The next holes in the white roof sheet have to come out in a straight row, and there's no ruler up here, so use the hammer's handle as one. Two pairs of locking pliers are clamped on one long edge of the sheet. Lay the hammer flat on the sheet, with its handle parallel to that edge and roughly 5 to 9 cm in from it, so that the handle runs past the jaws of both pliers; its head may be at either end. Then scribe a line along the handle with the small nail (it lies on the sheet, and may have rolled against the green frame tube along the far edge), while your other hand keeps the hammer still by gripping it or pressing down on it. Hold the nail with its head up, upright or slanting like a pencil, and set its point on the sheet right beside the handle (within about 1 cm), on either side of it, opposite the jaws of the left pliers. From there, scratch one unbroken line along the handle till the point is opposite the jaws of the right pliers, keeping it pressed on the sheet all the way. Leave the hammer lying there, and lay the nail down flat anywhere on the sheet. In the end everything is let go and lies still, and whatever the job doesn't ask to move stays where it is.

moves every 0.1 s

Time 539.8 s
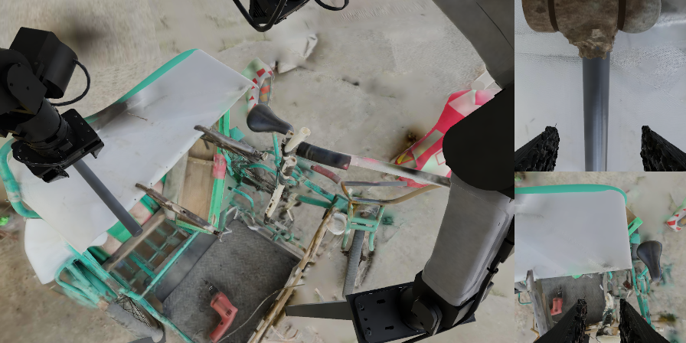C565 R514588361464587534569501572024 L438632312492599509571499570054

R500497501 L498516497
R500497501 L497518497
R500497501 L496520496
R500497501 L496521496
R500497501 L495523496497501501500
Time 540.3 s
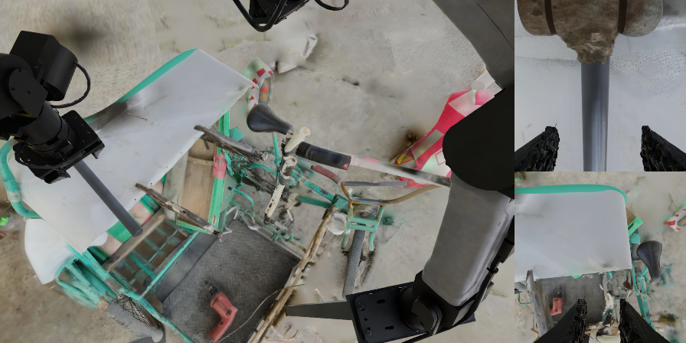C565 R514588361464587534569501572024 L438634313493599510571499571054

R500497501 L496522496497501501500
R500498501 L496522496497501501500
L495522496497501501500
L495521496497501501500
L495522496497501501500
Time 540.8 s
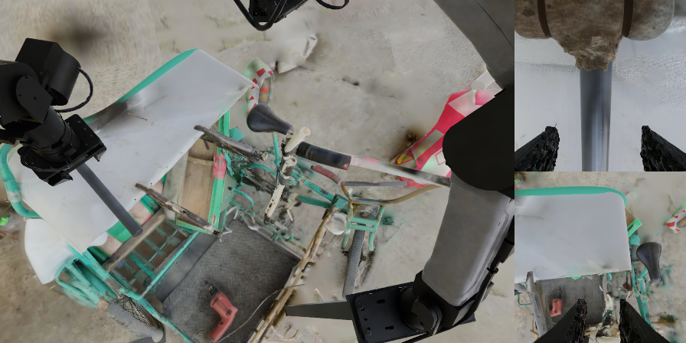C565 R514587361464587534569500572024 L437637313493599509570499571054

L496522496497502501500
L496521495497502501500
L496520494497502501500
L496519492496501501500
L497519491496501501500
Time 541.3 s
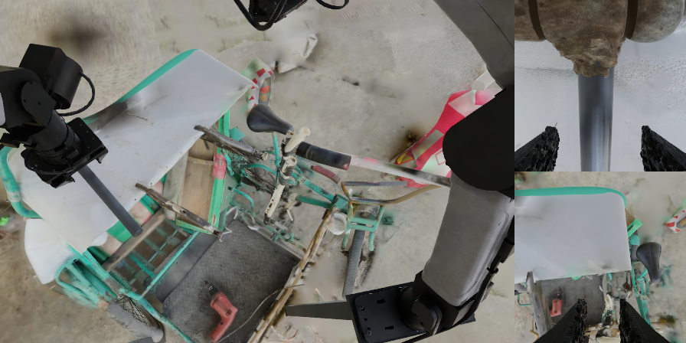C565 R514587361464586535569500572024 L437639313493599509571499571054

L497520490495501501500
L497520489495501500500
L497520490495501500500
L498520489495501500500
L498520489495501500500
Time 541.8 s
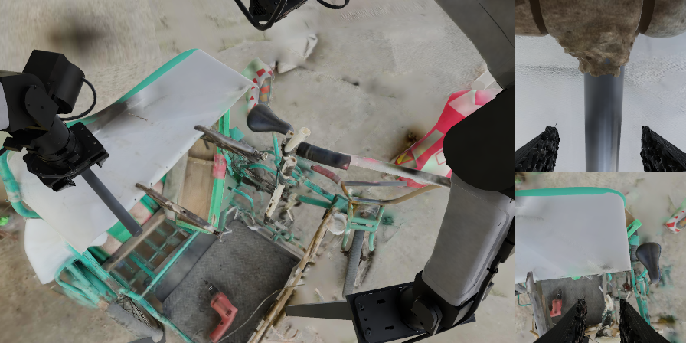C565 R514587361463586535569500572024 L437641312492599507571500571054

L498519489494501500500
L500500500500500500500
hold
L500500500
hold
L500502498499500500460
L501504497498501500460
L501504496498501500464
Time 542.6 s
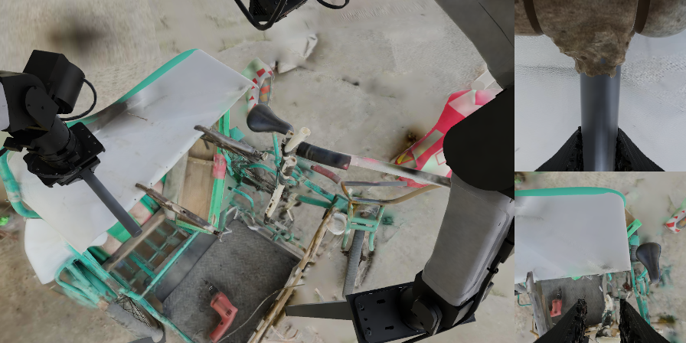C565 R514587361463586535569500572024 L437641312493599507571500571019

L500504496498501500481
L499490499499500500482
L499477501500500500482
L499466501
L499456504
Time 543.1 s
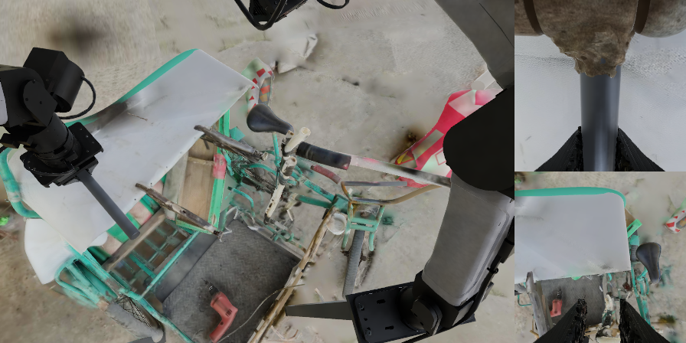C565 R514587361463586535569500572024 L437639311492600503571503571019

L500461507503501500490
L500468506504501500490
L500478504504501500490
L499483502503501500490
L499483503504501500490
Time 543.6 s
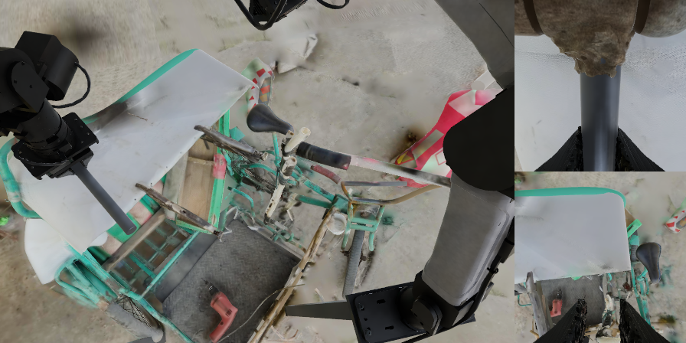C565 R514587361463586535569500572024 L437634311492600503571503571019

L500483505504501500490
L500483505504501500490
L500483506505501499490
L500483506505501499490
L500483507505501499490
L500483507505501499490
L500463512509502500490
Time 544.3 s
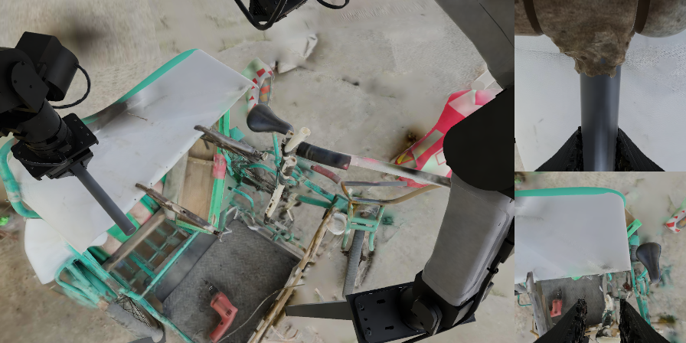C565 R514587361463586535569500572024 L437634311492600502571504571019

L500443518513504500490
L509446523512511499490
L518458526509518498490
L523480523504523498490
L527496518499527498490
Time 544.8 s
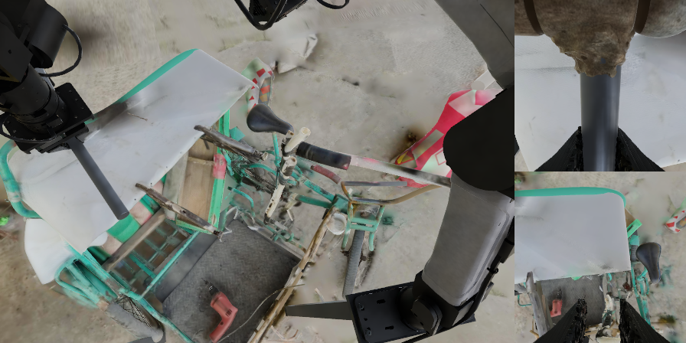C565 R514587361463586535569500572024 L440622318494599512580498560019

L528504518498529499490
L527505519499529499490
L527499522501529498490
L527494525503529498490
L527492527504529497490
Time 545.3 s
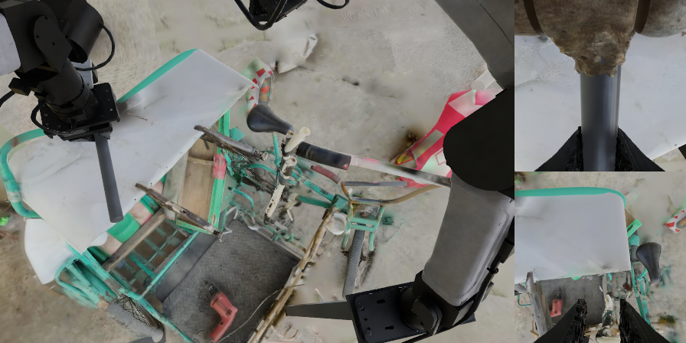C565 R514587361463586535569500572024 L448625323497600509594499535019

L528494525504529497490
L528495523503530497490
L529495522503530497490
L529495523503530497490
L530494523504530497490
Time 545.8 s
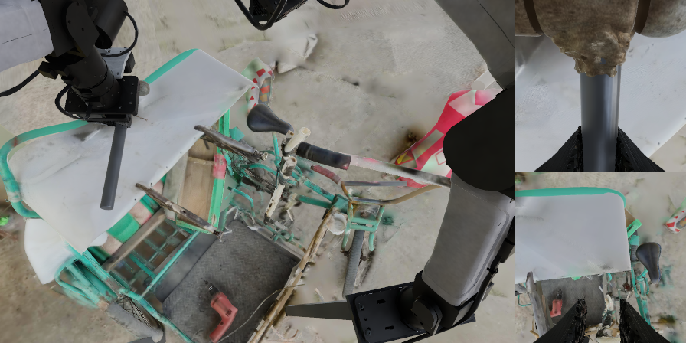C565 R514587361463586535569500572024 L457625331502599511600498500019

L530494523504530496490
L530494522504530496490
L531494522504530496490
L531494522504530496490
L532495521504530496490
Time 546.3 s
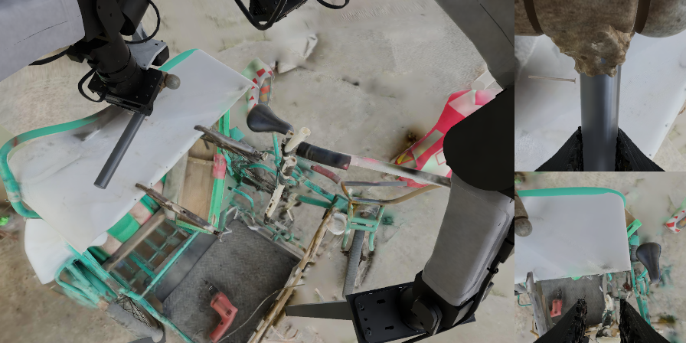C565 R514587361463586535569500572024 L465625339507599512595497468019

L531496520504530496490
L529503518503527496490
L527509515503525495490
L522520511503519495490
L518525508503513496490
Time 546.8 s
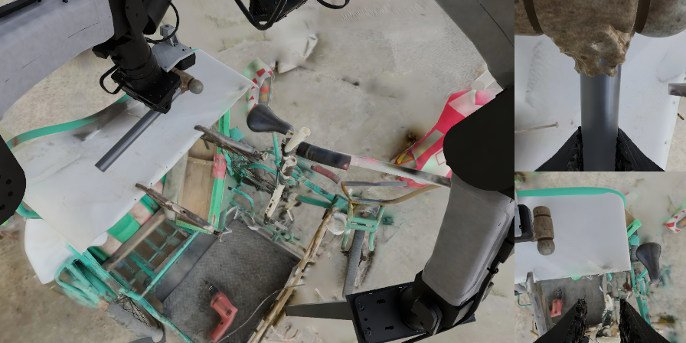C565 R514587361463586535569500572024 L471630343510599509583496445019

L516524508503509496490
L515524508504506495490
L514523508504505495490
L513520507503504495490
L513513508504504495490
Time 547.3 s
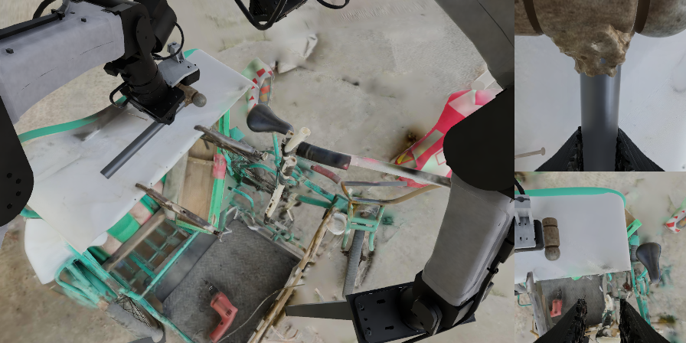C565 R514587361463586535569500572024 L472639343510599508581496442019

L512510507504503496490
L511509505502503496490
L510509503502503497490
L508507503501502497490
L507507503501502498490
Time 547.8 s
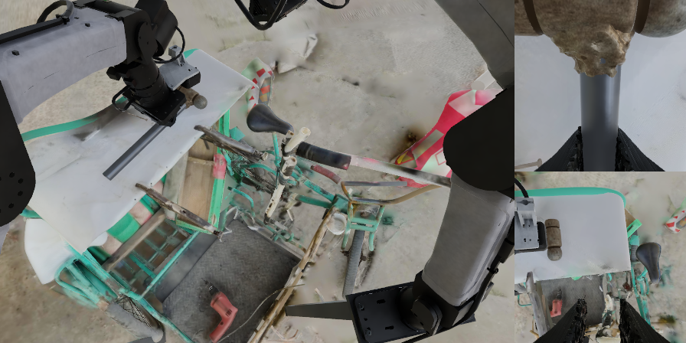C565 R514587361463586535569500572024 L472640343511599508581496442019

L505507502
L503507501500501499490
L503507501
L503507501
L503507501
L504507501
L503507501
L504507501
L503507501
L503507501
L503507501
L504507501
L503507501
L503507501
L503507501
L503507501
L503507501
L503507501
L503507501
L503507501
L503507501
L503506501
L503506500
L503506500
L503506500
L503506500
L503506500
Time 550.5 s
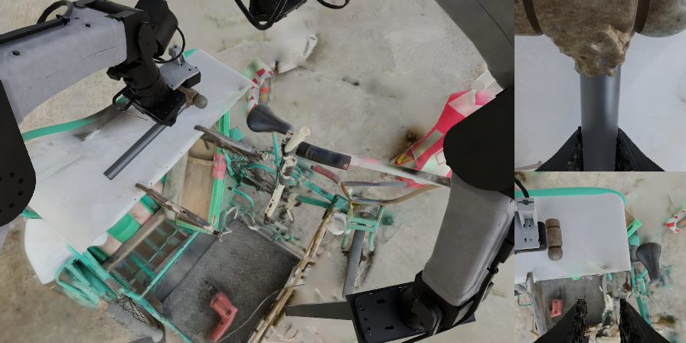C565 R514587361463586535569500572024 L472641343511599508581496442019

R494508496500499503526 L501503500500500500522
R488517493500498506526 L500499499500500500522
R484527491500498508513 L499484499501500500519
R477527493501497510500 L497470498
R474521497502497511500 L497461498502501499500
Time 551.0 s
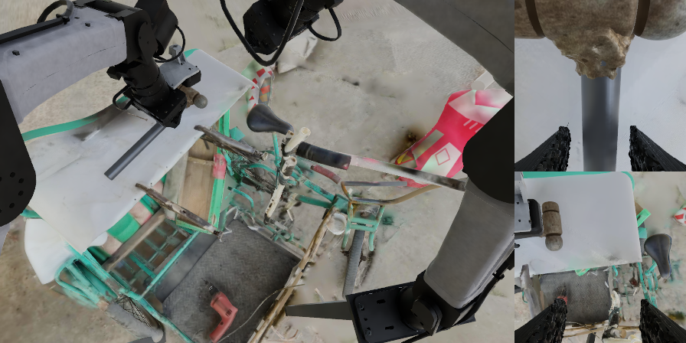C565 R515600358463587531570504571049 L472640344511599509581496442040

R471520497503496512500 L493455499502504502500
R469522495503496512500 L489455497502508504500
R471520494502495511500 L487456496501509505500
R471522495501495510500 L485468494500511507500
R472524496500496510500 L483479493499514509500
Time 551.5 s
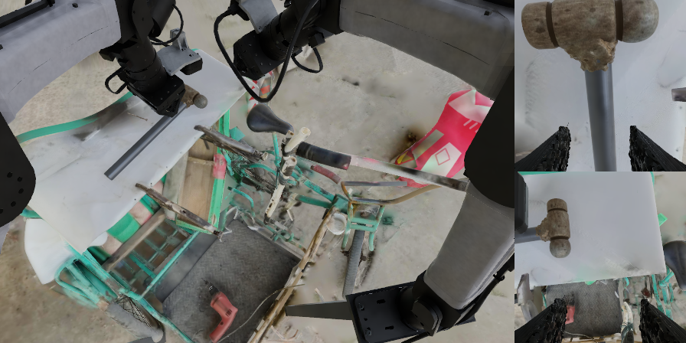C565 R510612357456584531569510572049 L472631345510599509575498434040

R474531494499496509500 L481488493498514511500
R475540491497496507500 L480493494498518512500
R475545491496495507500 L480498495497521513500
R479531496497496505500 L479502495497523514500
R485516499499497503500 L479504495496524515500
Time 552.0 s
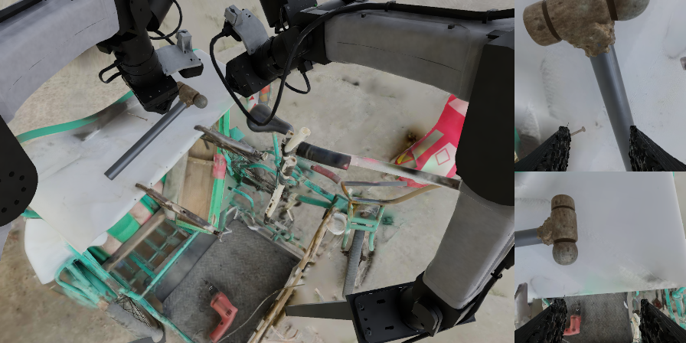C565 R506621356450581530567514573049 L469629345503599510558506419040

R488507500500497502500 L479504494495525515500
R489506498499497502500 L479502495495526515500
R489506497499497502500 L479501495495526515500
R490507497498497501500 L479500495494526515500
R490507497498497501500 L479500495494526515500
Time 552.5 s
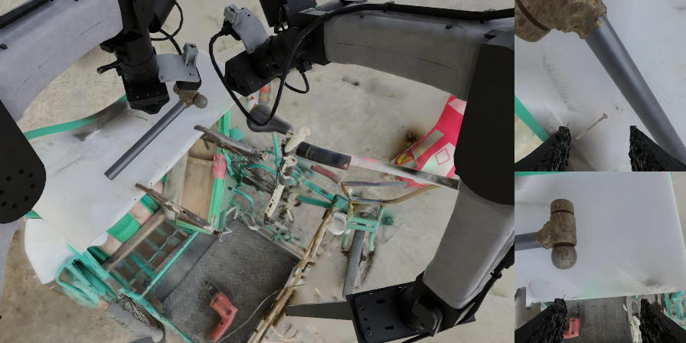C565 R506621356450581531567513573049 L465630346493599510530511405040

R490507497498497501500 L479501495493526515500
R490507496498497501500 L478501493492526515500
R490507496498497501500 L479501494491526515500
R490507497498497501500 L479500494491526515500
R490507497498497501500 L479500493490526515500
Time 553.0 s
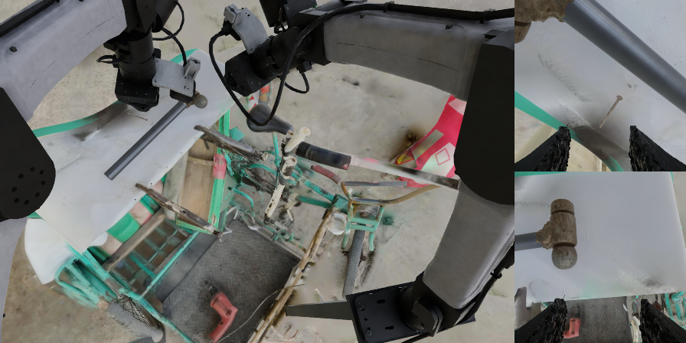C565 R506621356450581531567513573049 L461630347484598510498510400040

R490507497498497501500 L478500492489526515500
R490507497498497501500 L479500492489525515500
R490507497498497501500 L480503492490523515500
R491506498 L480505491490522514500
R494503499 L483508491492516511500
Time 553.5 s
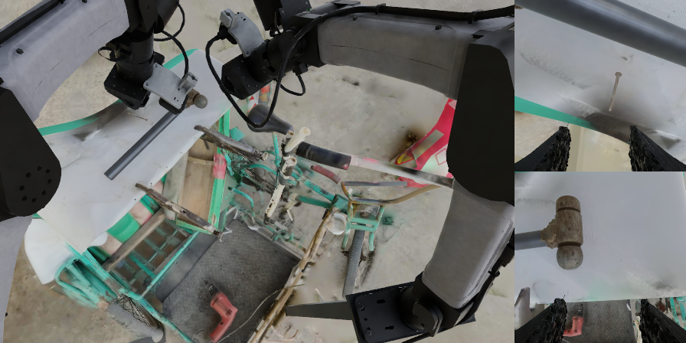C565 R504623355449581528565515574049 L457630348476597510471503404040

R497500500 L487511491494511509500
R499498501 L489512493496507507500
R500498501 L492507498500505506500
R500498501 L495501499501503504500
R500498501 L496496498501501502500
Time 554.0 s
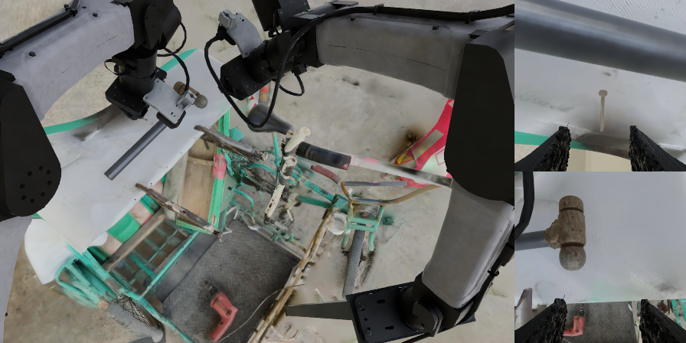C565 R503623355448581528565516574049 L456637347473596508464498407040

R500498501 L497491498
R500498502 L496490497
R500498502 L496490495
L495490495
L495490495
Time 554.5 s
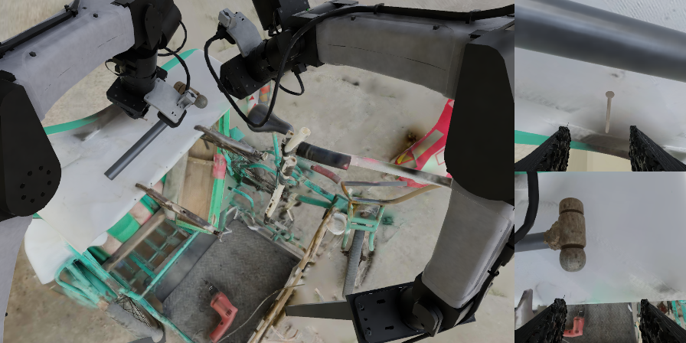C565 R503623355448581528565516575049 L456637347474596509464499407040

L495490494
L495490494
L495490494
L495489494
L495489495
L496489495
L496488496
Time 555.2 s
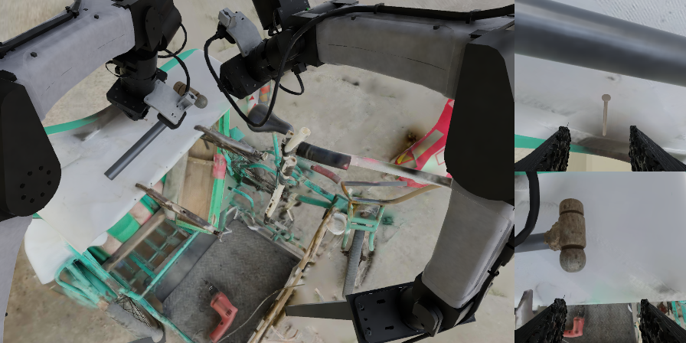C565 R503622355448581528565516575049 L456638347473596508464498407040

L496488497
L496487497
L496487497
L496487497
L496487497
L496487497
L496487497
L496488497
L496488497
L496488497
L496488497
L496487497
L497489498
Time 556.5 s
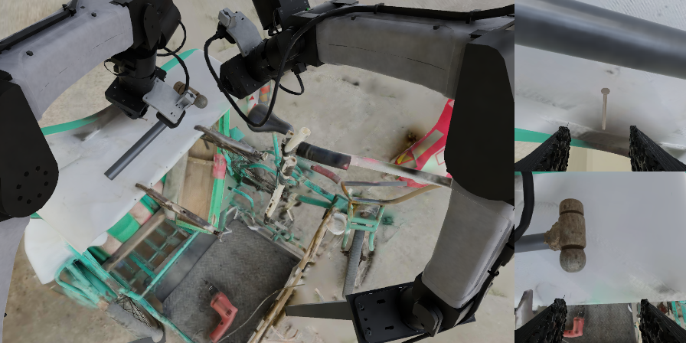C565 R503622355448581528565516575049 L456636347473596509464499407040

L497493497
L497497496
L498498496
L498498496
L498501496
L498504496
L498507496498500502500
L499508497
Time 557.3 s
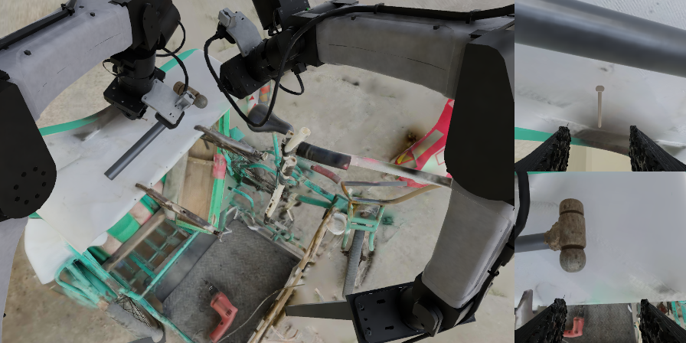C565 R503622355448581528565516575049 L455636346472596509464498407040

L500509500
L500511500499500502500
L501513501
L501513501
L501516501
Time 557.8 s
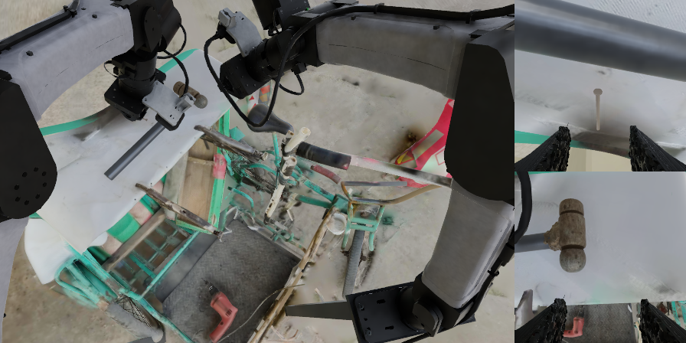C565 R503622355448581528565516575049 L455637346472595509463497407040

L500517500498500502500
L500517500
L500520500
L501523500
L501523499
L501525497497500502500
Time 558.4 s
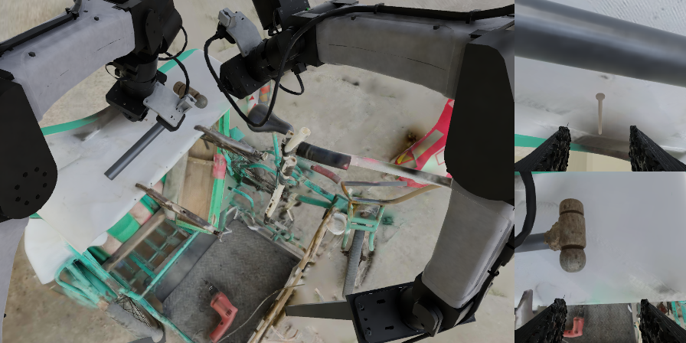C565 R503622355448581528565516575049 L456638346471595509463498407040

L501526496496499502500
L501527496496499502500
L500528496496499501500
L500531494495499501500
L500533493494499501500
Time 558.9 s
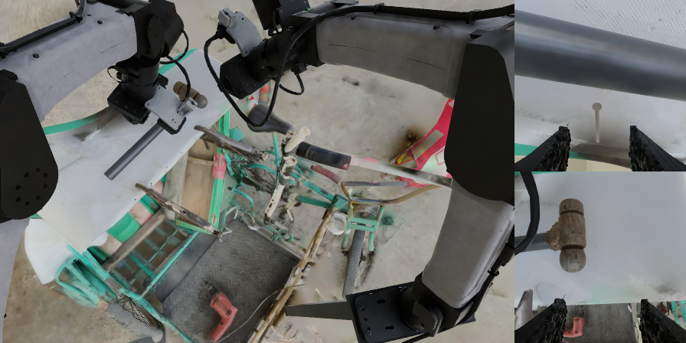C565 R503622355448581528565516575049 L456639345471595509463497407040

L501532493494499501500
L502533493494499500500
L502534492493499500500
L502535491493499500500
L503535491493499500500
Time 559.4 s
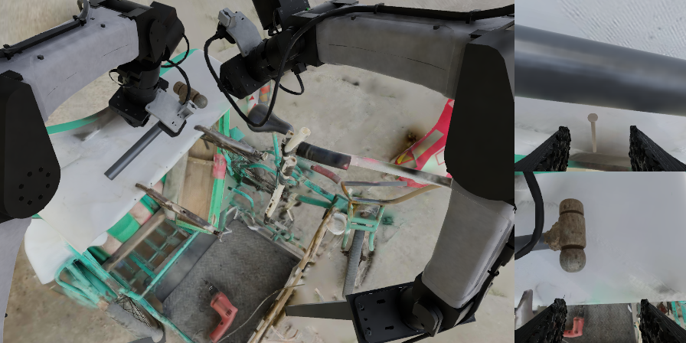C565 R503622355448581528565516575049 L456641345471595508463496407040

L500500500500500500500
hold
L501501499
hold
L501501499500500500460
L500502499500500500460
L500503499499500500482
L501503500
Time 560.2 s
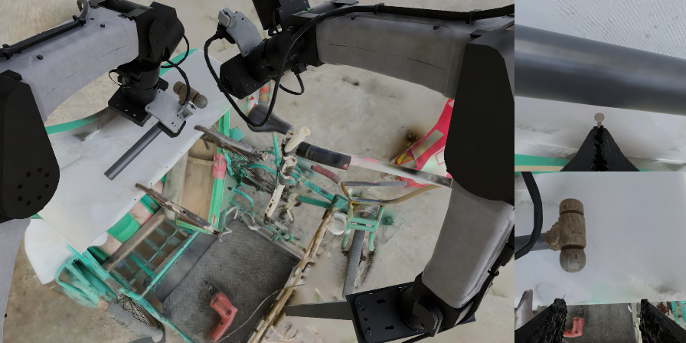C565 R503622355448581528565516575049 L455641345470595507463496407002

L501503501
L501503501
L501503500
L501504501
L500506501
L500507501
L500500500
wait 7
R494503493500498501500 L500485500501500499498
R489505487500496502500 L499470501501499498498
R485507482500494503500 L499459501502499498498
R480520478498493503500 L498459497502493493498
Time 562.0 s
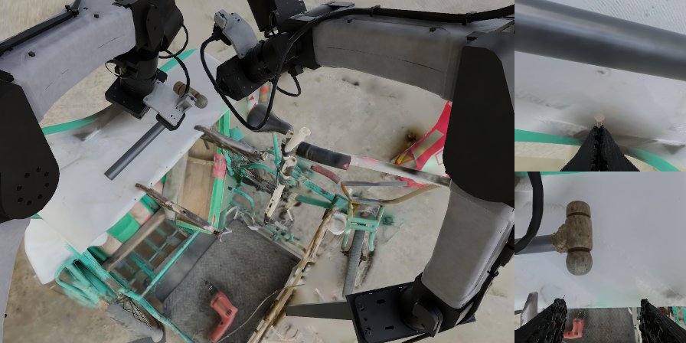C565 R501622355447580528563515576049 L456636346471595509462497407002

R478533476496492502500 L495468489501488489498
R483528482496494502500 L495481487499488489498
R484527491497497502500 L495492487499485487498
R484520499 L497501486499482484498
R489509501500500503500 L500505486500480481498
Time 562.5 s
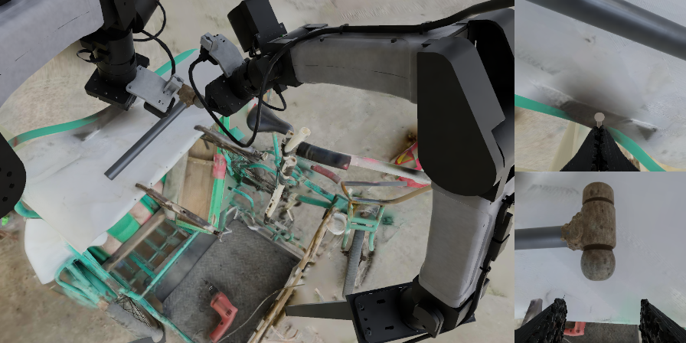C565 R496632351447581523560517579049 L453628341481598505475500403002

R493499501501500503500 L502502492503478479498
R495490501502500503500 L503497498506478478498
R495489501502500503500 L505494499507478477498
R495490500502500503500 L505494499506478477498
R495490500502500503500 L506495498506477477498
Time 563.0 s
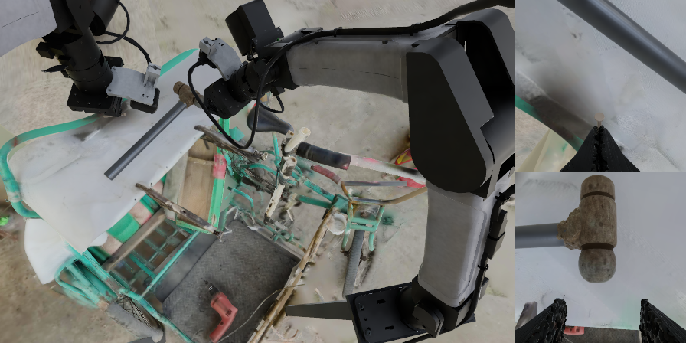C565 R495634351447581523559517579050 L450627336501600504500504400002

R495490500502500503500 L506495499506477477498
R495490500502500503500 L506496498505478476498
R495490500502500503500 L506494500505478476498
R495490500502500503500 L506493501506478476498
R496490500501500503500 L506493500506478476498
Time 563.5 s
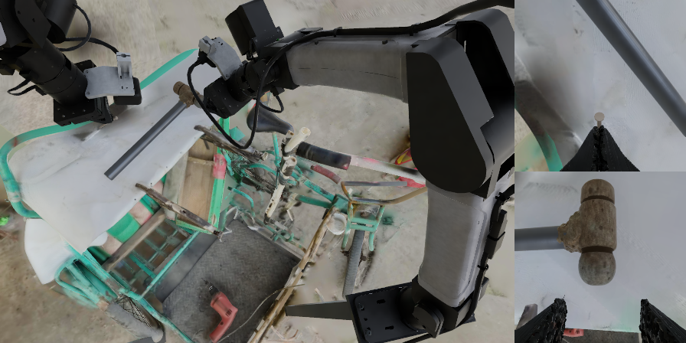C565 R495633351446581524559516579050 L448627332521597509526503404002

R497491499 L506492500506478476498
R498492499 L506492501506478476498
R498492499 L506491502506478476498
R498492499 L506491502506479476498
R498492499 L505490502506479476498
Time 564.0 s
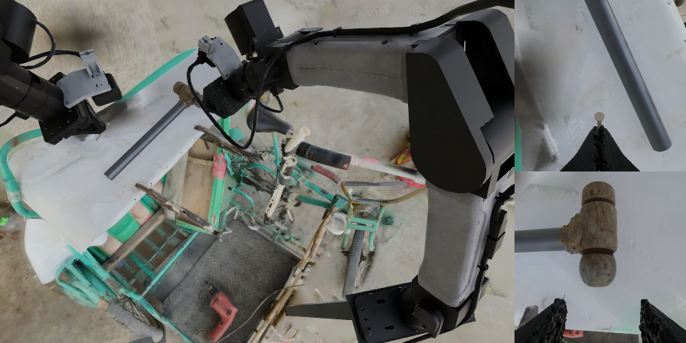C565 R495633351446581524559516579050 L447626327537592516548496412002

R498492499 L505489503507479476498
R498492499 L504488503507479476498
R498492499 L504487503507480476498
R498492498 L503486503508480475498
R498493499 L503486503508480475498
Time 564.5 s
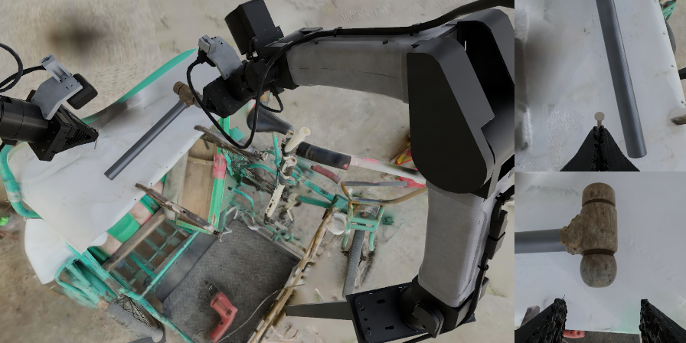C565 R494633351446580524559517579050 L445625322551581531569484429002

R498494499 L503485503508480476498
R499496499 L503484504508480476498
R499497498 L502483504508481476498
R499497498 L500483504508481476498
R499497499 L499482504509481477498
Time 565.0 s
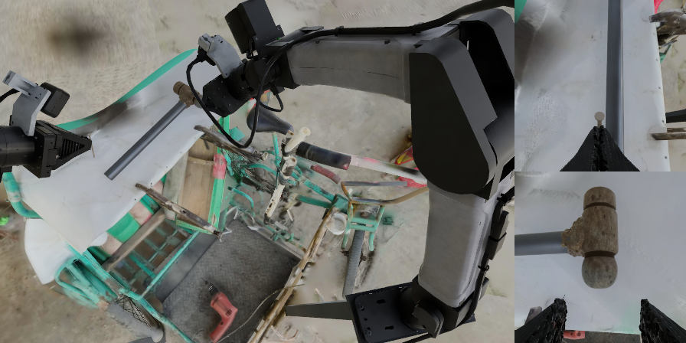C565 R494632351445580524559517579050 L444624318557568546580468449002

R499497499 L500484504509483478498
R499497499 L500485504509484479498
R499497498 L501492506508489484498
R499497499 L502496507507493488498
R499497499 L503498508507497491498
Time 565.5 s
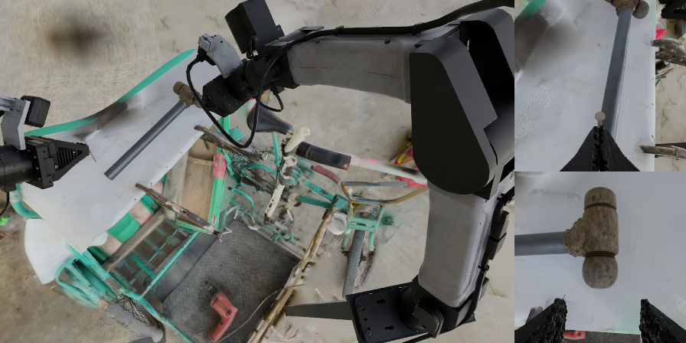C565 R494632351445580524559517579050 L443625317558558557582456462002

R499497499 L503501507506498493498
R499497499 L503506504504499493498
R499497499 L503509502503499494498
R500498499 L504509501502500494498
L503504503503500496498
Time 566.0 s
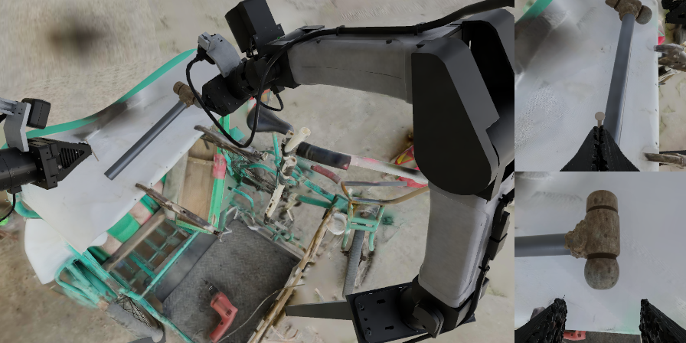C565 R494631351445580524559517579050 L443627318558556559581455464002

L503499506504501498498
L503498506504501498498
L502498505504501498498
L501498505504501498498
L501498505504501498498
L502498505504501498498
L503498505504501498498
L503498505504501498498
L502498505504501498498
L501498505504501498498
L501498505504501498498
L502498505504501498498
L502498505504501498498
L502498505504501498498
L502498505504501498498
L502498505504501498498
L502498505504501498498
L502498505504501498498
L502498504503501498498
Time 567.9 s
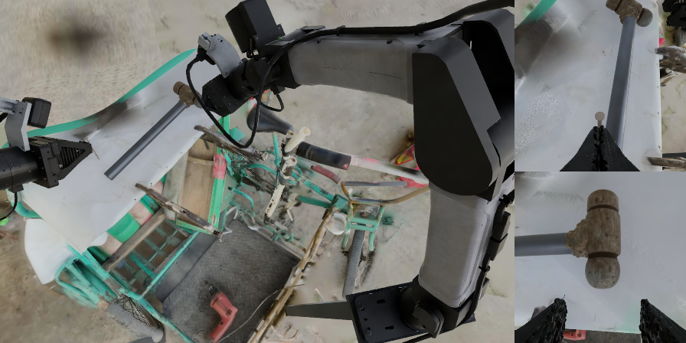C565 R494631351444580524559517579050 L443627319558555560581455463002

L502498502502501498498
L502498501
L502499501
L502499501
L502499501
L502498501
L502498501
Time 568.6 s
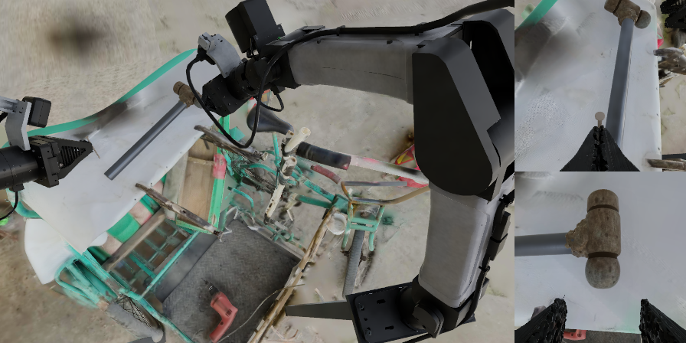C565 R494631351444580524559517579050 L443627319559554560581455462002

hold
hold
hold
hold
hold
